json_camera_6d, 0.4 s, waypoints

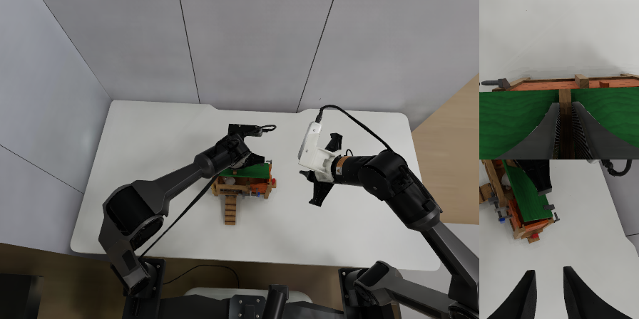R 162 21 692, -36 -1 93, 33 -93 13, 20. L -12 7 878, 0 14 99, 100 6 -1, 9. Camera 968, 1 -42 -91
{"right": {"position": [0.162, 0.021, 0.692], "rotation": [-0.869, -0.357, -0.342, 0.334, -0.934, 0.125], "gripper": 0.020}, "left": {"position": [-0.012, 0.007, 0.878], "rotation": [0.058, -0.988, 0.143, 0.998, 0.057, -0.011], "gripper": 0.009}}

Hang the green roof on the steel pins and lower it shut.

{"right": {"position": [0.162, 0.021, 0.692], "rotation": [-0.869, -0.357, -0.342, 0.335, -0.934, 0.125], "gripper": 0.020}, "left": {"position": [-0.009, 0.005, 0.877], "rotation": [0.055, -0.988, 0.142, 0.998, 0.054, -0.013], "gripper": 0.000}}
